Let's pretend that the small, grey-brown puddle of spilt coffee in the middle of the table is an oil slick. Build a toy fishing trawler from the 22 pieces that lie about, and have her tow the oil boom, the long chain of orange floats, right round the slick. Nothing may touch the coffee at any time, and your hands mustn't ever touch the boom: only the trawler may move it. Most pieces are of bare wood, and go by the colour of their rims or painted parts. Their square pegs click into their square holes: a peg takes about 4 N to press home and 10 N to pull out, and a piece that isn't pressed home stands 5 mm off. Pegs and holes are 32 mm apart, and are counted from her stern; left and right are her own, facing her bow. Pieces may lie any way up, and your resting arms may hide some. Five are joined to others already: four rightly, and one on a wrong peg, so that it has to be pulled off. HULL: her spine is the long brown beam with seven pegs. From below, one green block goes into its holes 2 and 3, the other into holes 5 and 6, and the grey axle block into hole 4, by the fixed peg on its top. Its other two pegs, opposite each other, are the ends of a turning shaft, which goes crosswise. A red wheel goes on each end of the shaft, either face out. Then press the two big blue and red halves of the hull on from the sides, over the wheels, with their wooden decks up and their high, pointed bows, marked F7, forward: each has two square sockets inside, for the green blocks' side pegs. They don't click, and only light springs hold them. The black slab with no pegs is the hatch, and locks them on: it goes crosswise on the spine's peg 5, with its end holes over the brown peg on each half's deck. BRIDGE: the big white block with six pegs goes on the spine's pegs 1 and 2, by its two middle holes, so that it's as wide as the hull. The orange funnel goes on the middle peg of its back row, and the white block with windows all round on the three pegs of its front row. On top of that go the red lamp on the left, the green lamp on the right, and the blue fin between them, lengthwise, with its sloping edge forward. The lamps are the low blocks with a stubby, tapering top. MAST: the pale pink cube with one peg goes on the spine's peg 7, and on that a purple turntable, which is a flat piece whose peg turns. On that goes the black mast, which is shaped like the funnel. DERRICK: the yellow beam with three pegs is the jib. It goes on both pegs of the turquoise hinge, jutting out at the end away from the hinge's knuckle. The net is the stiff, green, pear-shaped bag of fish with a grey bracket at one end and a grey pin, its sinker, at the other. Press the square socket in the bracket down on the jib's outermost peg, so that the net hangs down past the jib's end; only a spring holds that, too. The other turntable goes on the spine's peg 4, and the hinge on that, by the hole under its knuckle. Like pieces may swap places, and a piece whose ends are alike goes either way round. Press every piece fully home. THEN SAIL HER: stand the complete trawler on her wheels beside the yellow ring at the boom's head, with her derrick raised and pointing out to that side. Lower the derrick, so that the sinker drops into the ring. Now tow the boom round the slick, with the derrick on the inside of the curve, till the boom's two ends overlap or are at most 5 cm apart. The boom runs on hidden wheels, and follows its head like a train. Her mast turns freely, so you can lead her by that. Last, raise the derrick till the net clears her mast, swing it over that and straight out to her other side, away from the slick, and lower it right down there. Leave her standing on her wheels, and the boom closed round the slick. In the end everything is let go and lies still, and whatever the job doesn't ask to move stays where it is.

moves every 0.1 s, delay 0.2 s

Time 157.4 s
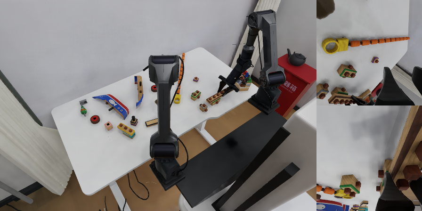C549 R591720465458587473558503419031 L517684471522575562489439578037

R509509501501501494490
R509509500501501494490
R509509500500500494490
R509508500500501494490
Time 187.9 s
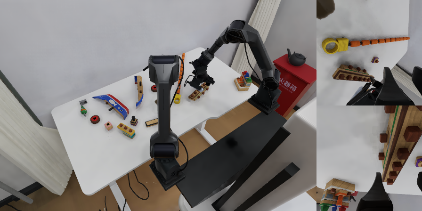C549 R568713484532587537425499566057 L517684471522575562489439578037

R497500500
R498500500
hold
hold
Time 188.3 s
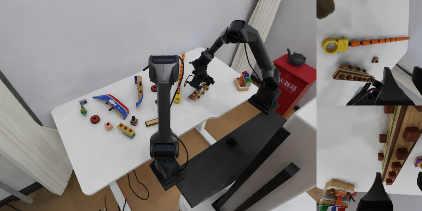C549 R568713484532587538425499566057 L517684471522575562489439578037

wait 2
R502505503
R505511507
R507516509
R509519508
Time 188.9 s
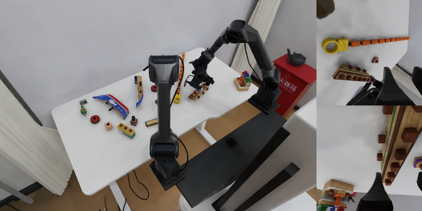C549 R567713485531587538424499565057 L517684471522575562489439578037

R509517507
R507515505
R507513504
R506512504
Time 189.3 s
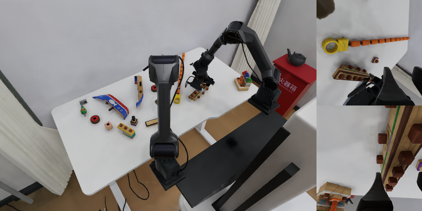C549 R569717488530587538424498564057 L517684471522575562489439578037

R506511503
R506511503
R505510502
R504508501
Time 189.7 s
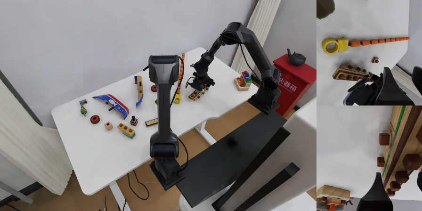C549 R570720489530587538423498564057 L517684471522575562489439578037

R504506500
R503504500
R503504500
R504504499500502498460
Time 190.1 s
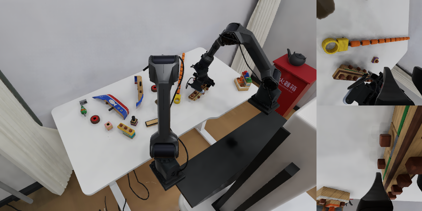C549 R571722489530587538423498564057 L517684471522575562489439578037

R504504499500501498460
R504503499500501499460
R503501499500501499470
R503501499500501499470
